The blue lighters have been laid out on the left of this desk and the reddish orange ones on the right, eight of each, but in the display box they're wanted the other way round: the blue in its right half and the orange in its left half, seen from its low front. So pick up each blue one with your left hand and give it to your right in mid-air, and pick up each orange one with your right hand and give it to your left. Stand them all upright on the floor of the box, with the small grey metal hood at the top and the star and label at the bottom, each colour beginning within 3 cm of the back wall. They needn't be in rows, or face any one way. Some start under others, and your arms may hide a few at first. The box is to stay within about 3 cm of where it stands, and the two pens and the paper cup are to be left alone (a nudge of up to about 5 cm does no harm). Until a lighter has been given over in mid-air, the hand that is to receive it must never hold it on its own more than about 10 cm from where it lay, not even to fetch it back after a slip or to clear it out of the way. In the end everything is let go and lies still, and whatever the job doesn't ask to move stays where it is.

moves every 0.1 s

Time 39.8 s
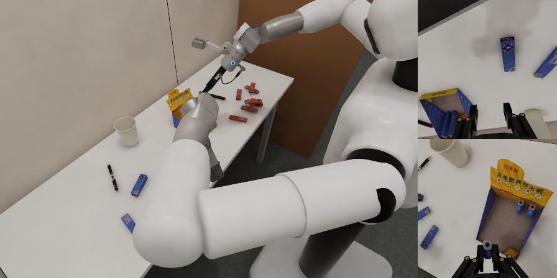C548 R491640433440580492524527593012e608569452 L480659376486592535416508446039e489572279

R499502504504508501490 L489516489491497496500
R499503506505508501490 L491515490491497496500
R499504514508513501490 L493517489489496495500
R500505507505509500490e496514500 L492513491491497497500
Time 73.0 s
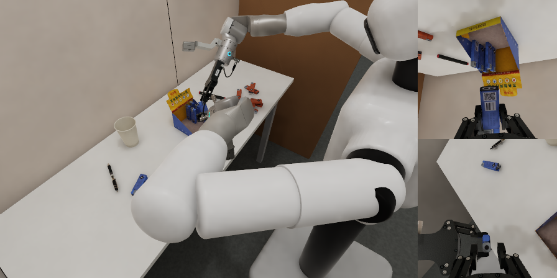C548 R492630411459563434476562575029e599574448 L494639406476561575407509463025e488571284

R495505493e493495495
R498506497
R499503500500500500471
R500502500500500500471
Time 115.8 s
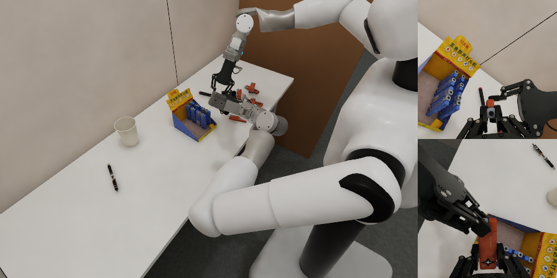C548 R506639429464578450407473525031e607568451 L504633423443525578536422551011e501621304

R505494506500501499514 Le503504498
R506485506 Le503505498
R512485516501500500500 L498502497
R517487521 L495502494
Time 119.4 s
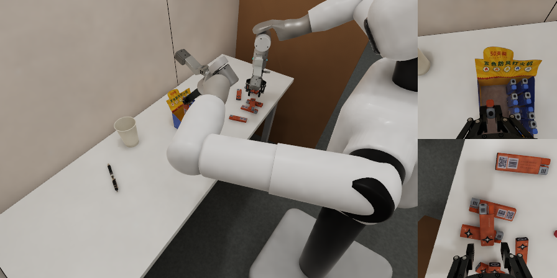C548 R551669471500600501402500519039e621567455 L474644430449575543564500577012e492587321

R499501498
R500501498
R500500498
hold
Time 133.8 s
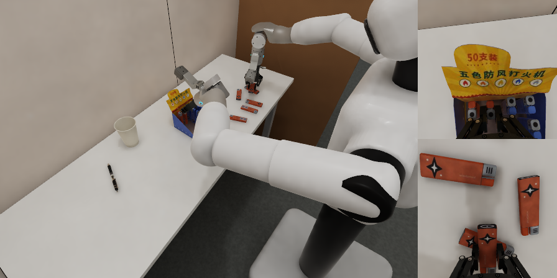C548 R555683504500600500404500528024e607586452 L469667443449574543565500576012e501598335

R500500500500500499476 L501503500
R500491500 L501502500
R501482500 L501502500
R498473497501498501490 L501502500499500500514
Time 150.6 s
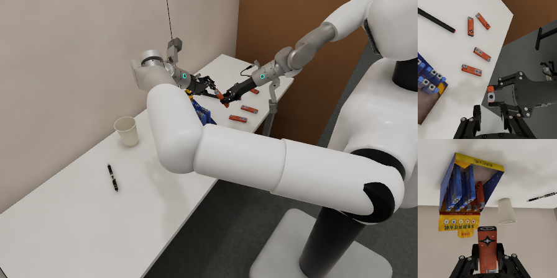C548 R510639426422562508483491402025e628570456 L499625422556565552579439492029e489571312

hold
hold
L504503503
L507506506
L511509508
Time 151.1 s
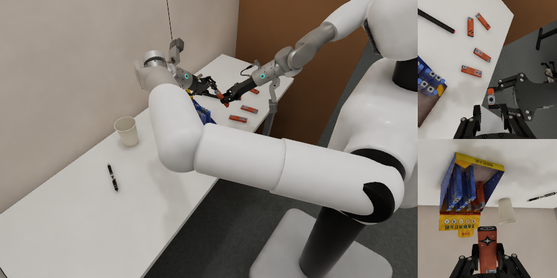C548 R510639426422562508483491402025e628570456 L501627424555565552579439492029e489572313

L512511510
L511510509
L509509507e503497509
L506506505e503494507
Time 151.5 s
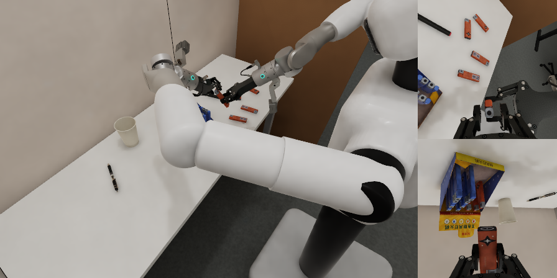C548 R510639426422562508483491402025e628570456 L505630427556564553578438492029e490572316

L502506501
L500503500500500500471
L500501500500500499470
L500502500500500499483
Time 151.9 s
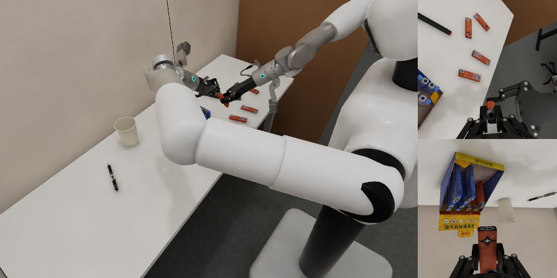C548 R510639426422562508483491402025e628570456 L506631428556564552578439492011e490572317

L501501500500500499489
L500501500500500500489
L500501500499500500489
R500500500501500501516
R500500500501500501516
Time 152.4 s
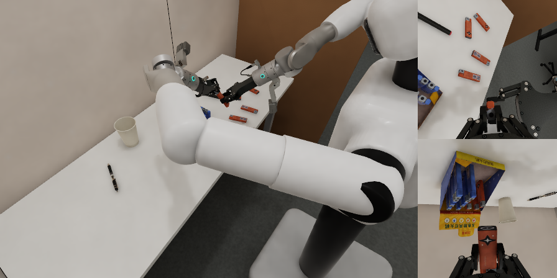C548 R510638426421561509483492402031e629570457 L506631428556564552578438492012e490572317

R507496499500500500513
R515492498 Le502492502
R520493502500500498500 L495499501e502491504
R524498505500500497500 L488498502500499502490
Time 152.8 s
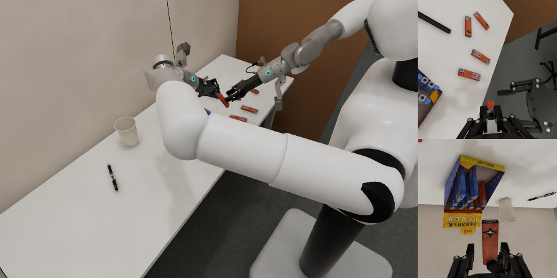C548 R516636427423563509482492402039e634569457 L505631428556565552578438492012e491570318

R521509511499501494500 L485501504500494504490
R517521514498501490500 L485504504499490507490
R513525517498502487500 L487504504499487509490
R511526518498502485500 L488503504499485510490
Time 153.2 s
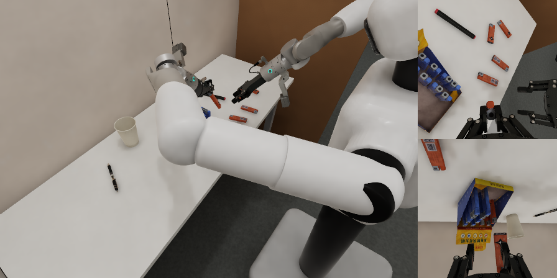C548 R522643432433574508479492403039e636569456 L498634430539572558585448507012e490569314

R510526518498501484500 L490504503498485511490
R510526518498502484500 L490504503498485511490
R509526518499502484500e481503500 L490505503498485511490
R509527518499502484500e479504499 L489507502498484511490
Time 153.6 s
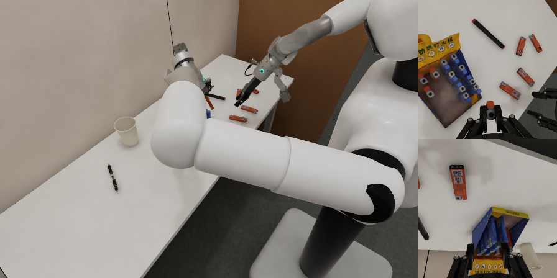C548 R527654439453588507475494403039e629568456 L493637431512578562588464529012e489567311

R507526516497502485500 L489508501498484511490e499508500
R508525517498502485500 L490508501497485510490e499514504
R507518511499501490500 L498504502499492504490
R506516509499501490500 L498504503499492505490
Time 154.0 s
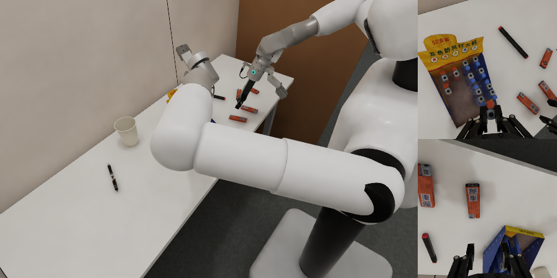C548 R529661444469595504472495404039e621569455 L488639432490580559585476546012e489570312

R508519509498501487500 L491506503498487508490
R506516509500501490500 L497507502498491506490e500519508
R505514507500501490500 L496508501498491506490e500525508
R506515505499501489500 L495508502499489505490
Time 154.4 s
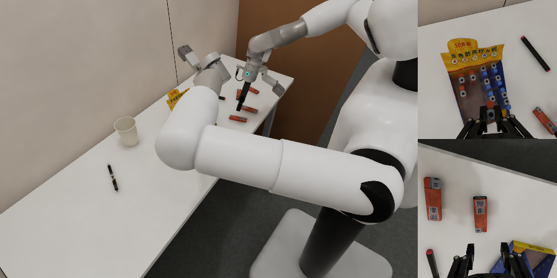C548 R531666446483599502470497405039e613569453 L484641432472579554579487560012e490575316

R504513506499501490500 L498506503499491505490
R504512504499501491500 L496505502499491506490e504516513
R503511503500501492500 L494507501498490507490e505519515
R503511502500501493500 L498508502498489505490
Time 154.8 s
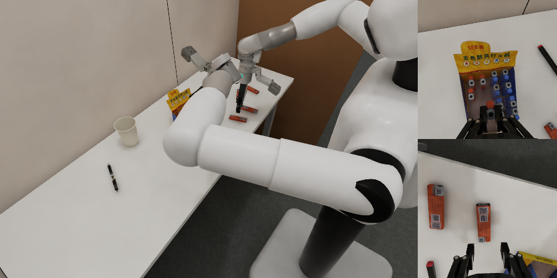C548 R531670447495600500469499405039e605570451 L482643433457577547570496571012e492580322

R503511502500500494500e483497492 L497506502499491505490
R503511502500500495500e485496492 L495505502499493505490
R503506503501500497500 L496506499499496502490
R502503503 L500503499e501505501
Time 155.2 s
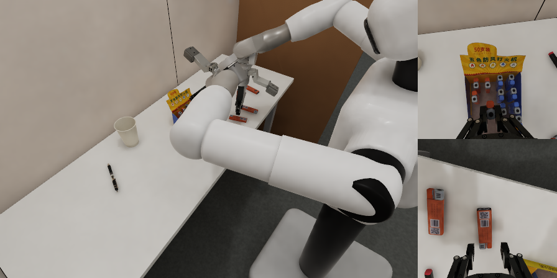C548 R532672447499600500468499405039e600570448 L481644434449574543565500576012e494582327

R502502502 L499502499
R502502501 L500502499
R503502501
R503502501
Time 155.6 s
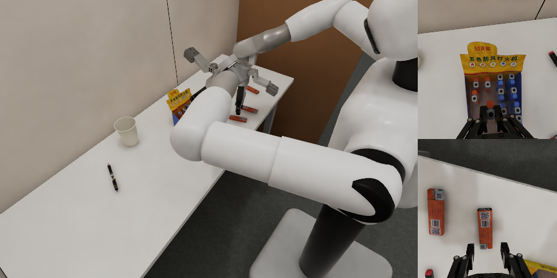C548 R532673448500600500468500405039e600570448 L481644433449575543565500576012e494583326

R502501501
hold
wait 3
R500507500 L496507503
R500513500 L492513506
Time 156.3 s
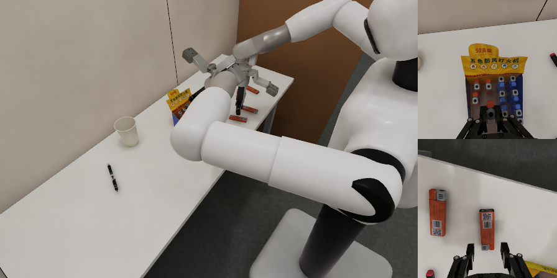C548 R532674448500600501468501405039e600571448 L479646434449574543564500577012e494584327

R500521499 L491523508
R500525499 L491528509
R500522498 L493532506
R499518497 L496533504
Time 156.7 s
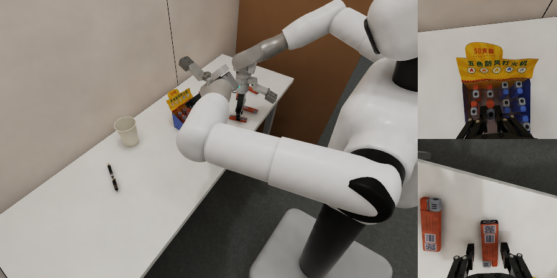C548 R533683449501600501468501405039e599575448 L475656437449574543564500576012e496588330

R498511498e494503497 L499531502e506521504
R498507497e495500497 L500530501e506521503
R500503501501499500461 L502523501
R500502500500500500461 L502515501
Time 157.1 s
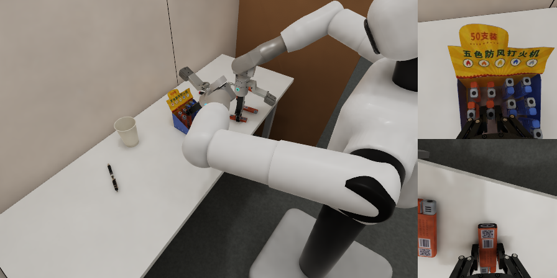C548 R532685448500600501469501405025e597576447 L474666438449575543564500577012e498594331

R500501499499500500474 L502508501
R500501499500500500476 L502506500
R500501499500500500476 L502504501
R500501499500500500476 L502503500
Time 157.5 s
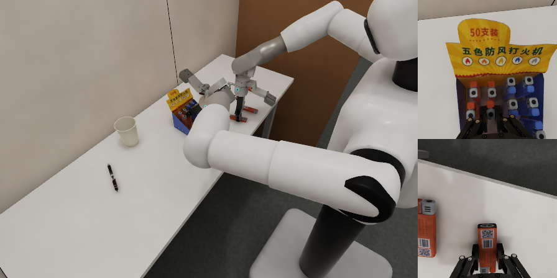C548 R532685448500600501469501405024e597576447 L474668438449575543564500577012e498595331

R500495499 L503502500
R500488499 L503502500
R499481501 L502502500499501500514
R499479502500500502490 L502501500499501500507
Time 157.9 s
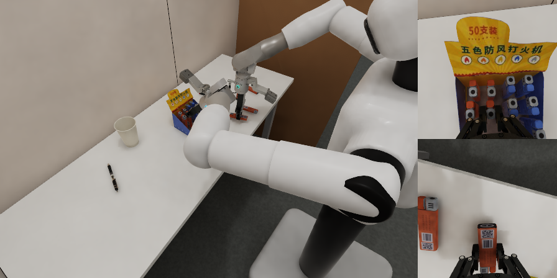C548 R532681448500600500469500405024e599573448 L474668438449575543565500576016e498595331

R497479500501500504490 L501500501500500500505
R495480497501500506490
R493480494501499508490 L501492500
R491479493501499510490 L502485499
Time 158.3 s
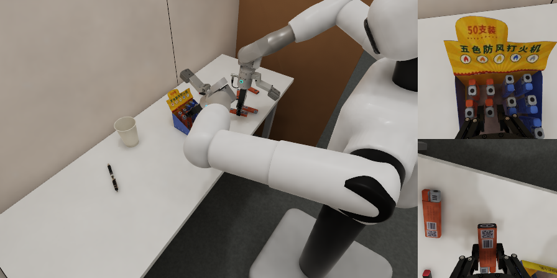C548 R531674447492600502469499405024e604569450 L475667438449575542565500576019e498595331

R489479491502498511490 L502476499501501499511
R489480491502498512490 L502474498501502499511
R489480490501498512490 L502473498501506496507
R489480490501499512490 L505474498502511493500
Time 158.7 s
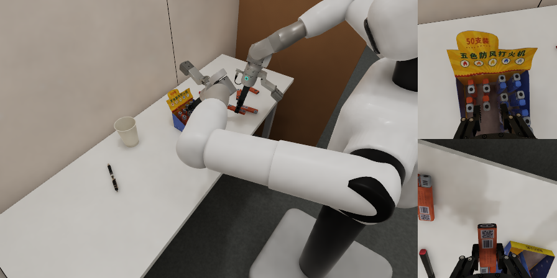C548 R528668444476597504471497404024e612566452 L477658437456577546570497571029e495590326

R487480488501499512490 L504472496503513491500e486492471
R488481488502498511490 L506473494503515489500e487495470
R488481489502498512490 L508474494504515488500
R488480489501499512490 L507475493503515489500
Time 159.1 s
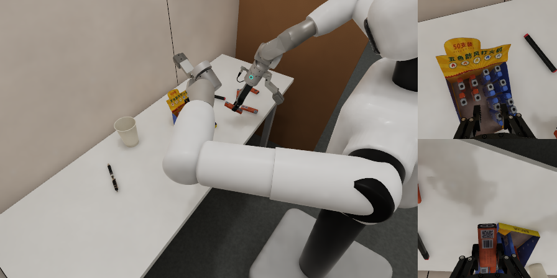C548 R524662440461592506474495404024e618565454 L482648435481580557583482553029e490587316

R489481489501499512490 L507475494503515489500
R488481489502498512490 L506475493503515489500
R489481489502498511490 L506476492503515490500
R488480489501499512490 L507476492503515489500
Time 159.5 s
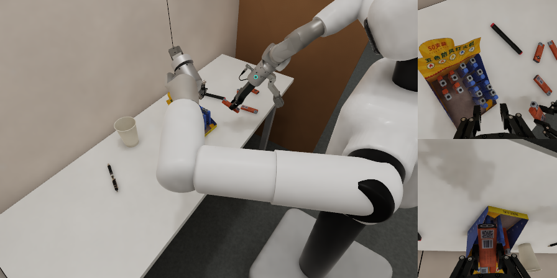C548 R520656436447584508476494403024e623565455 L487639432509579561589466531029e488583310

R488480490501499512490 L508478491503515489500
R489481489502499511490 L508479491503514489500
R489482489502499511490 L511480490503514489500
R490482489501498512490 L512481490503515489500
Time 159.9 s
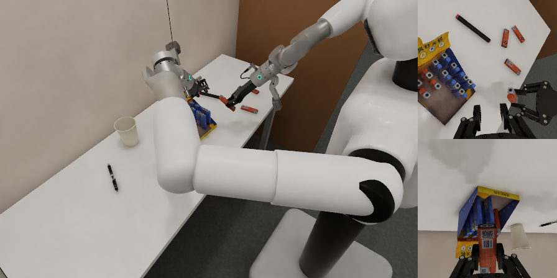C548 R516649432434575509479493402024e626566456 L492631427536573559586450509029e488581310

R490482489501499511490 L515483489503515489500
R490482488501499511490 L514486489502514490500e502482509
R491484490501499509490e504507502 L510490491501509493500e502481506
R494488493500499505490 L503495494500504498500
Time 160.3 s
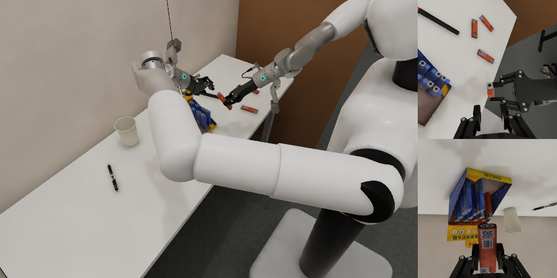C548 R513644429425566509481492402025e628568456 L498626423554565553579440493029e489577312

R493488494500499504490 L503496495500502499500
R493489495501500504490 L503496496500502499500
R494490495500500503490 L502497498e501489501
R495491494 Le501487502
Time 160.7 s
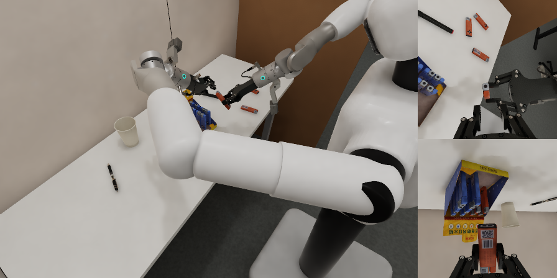C548 R511642427423563509482492402025e628568456 L500625422557564552578438491029e489574312

R495490495500500502490
R494489496501500503490
R495491497
R497494499
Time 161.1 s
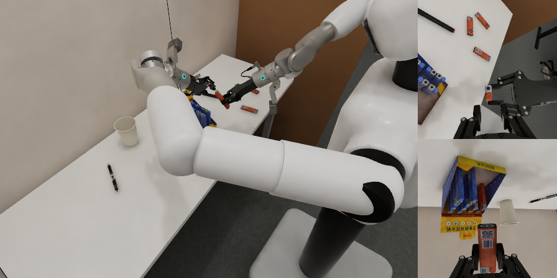C548 R510640426422562509482492402025e627568456 L499625422556565552579439491029e489573312

R497495499
R498495499
R498495499
R498495500
R498496500
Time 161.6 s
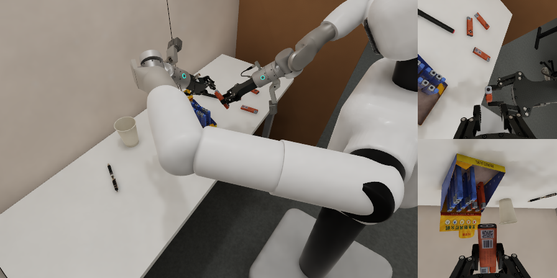C548 R510639426422562509482492402025e627568456 L499625422556564552579439491029e489573312

R499497500
R499498500
hold
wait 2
L503504503
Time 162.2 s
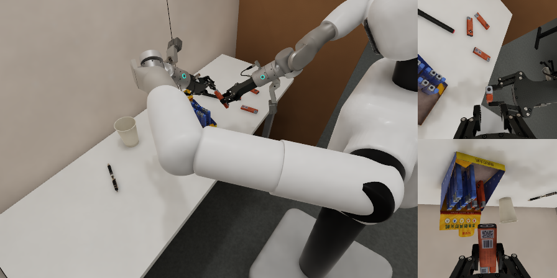C548 R510639426422561509482492402025e627568456 L499625422556564552579439491029e489573313

L506507505
L510512507
L513513509
L512512508e502499508
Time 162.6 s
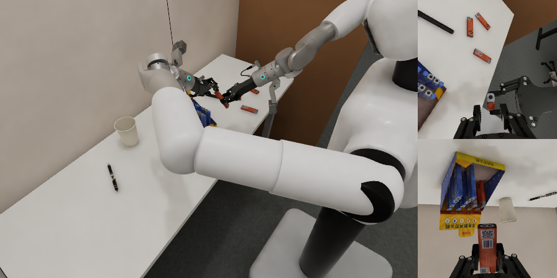C548 R510639426422561509482492402025e627568456 L503629426556564552578439491029e489575315

L510510507e502496507
L505508503
L503505502
L502503501500500500471
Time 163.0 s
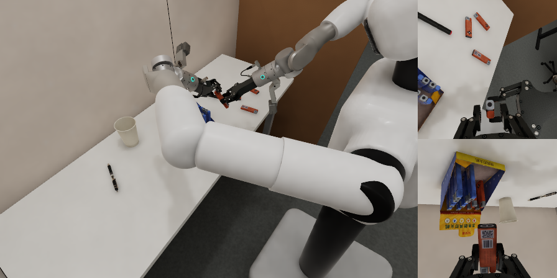C548 R510639426422561509482492402025e627568456 L505631427556564552579439491023e490574317

L501503501500500500471
L501502500500500500483
L501501500500500500489e501496501
L501501500500500500489e501495501
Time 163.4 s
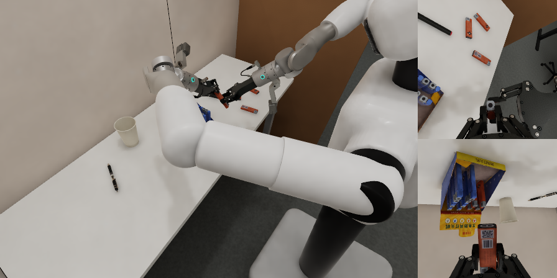C548 R510639426422561510482492402025e627568456 L505632428556564553578439491012e490573317

L501501499500501500489
R500500500500499500516
R501500500500500500516
R508494500500500500513
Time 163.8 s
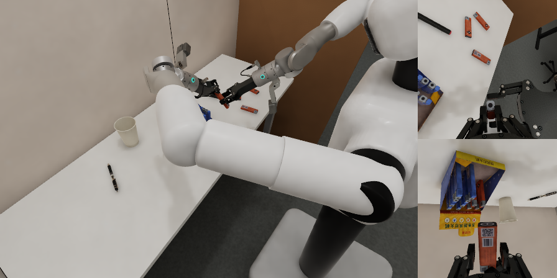C548 R510638426421561509482492402038e628568456 L505632427556564552578439491012e490573317

R515490499
R522489506500501499500 L496498501
R526492513499501498500 L493497502
R524501523498502497500 L490499501500498502490e502492502
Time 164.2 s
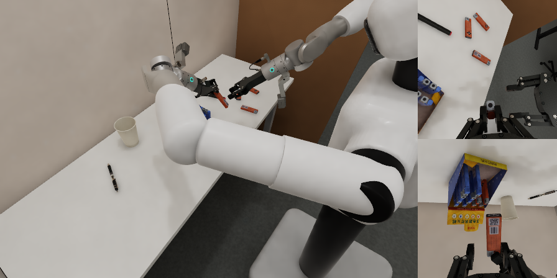C548 R518634429422562509482491402039e638567456 L504632428556564552578439491011e490573318

R521511529498504495500 L491501500499497502490e501491499
R519516532498505493500 L491503498499496504490
R517516532497505492500 L491504498499494505490
R516517533497506492500 L491503498499492505490
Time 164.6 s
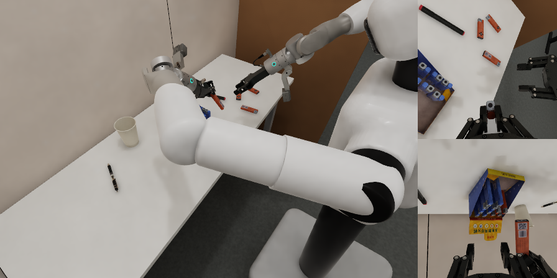C548 R525639441429569511475490404039e645568456 L500634427548568555582443498011e490570315

R516517533498506492500e510508500 L492501499499491506490
R517517533497506492500e508508500 L493501498499490507490
R515515532497506493500 L494501498499490507490
R514514532497506493500 L494502497499490507490
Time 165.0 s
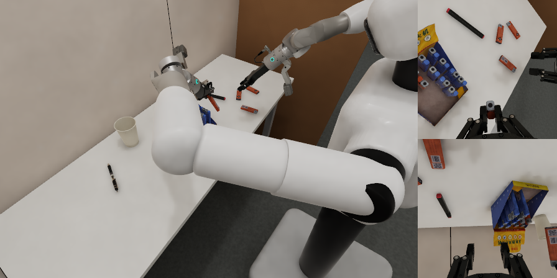C548 R531644454437577514466490406039e648570455 L497635427532574560587452512011e489568309

R516516531497506492500 L493502498499490508490
R517518532497506492500 L493502497499490507490
R517517532497506492500 L494503497498490507490
R517518532497506491500 L493504497498490507490
